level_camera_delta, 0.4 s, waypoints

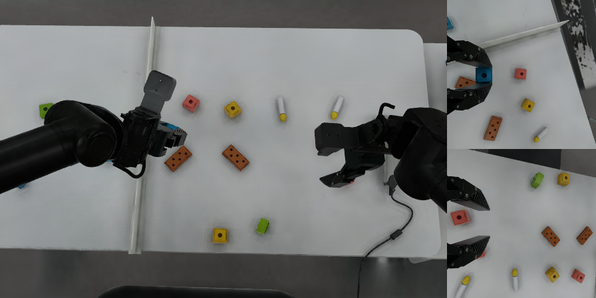R 228 1083 312, -35 94 2, -2 -3 100, 52. L -120 1073 394, 19 89 41, 91 -1 -41, 31. Camera 1155, 0 95 31, 100 0 0

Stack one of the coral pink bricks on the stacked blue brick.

R564497494497473499499 L593512452504536498487
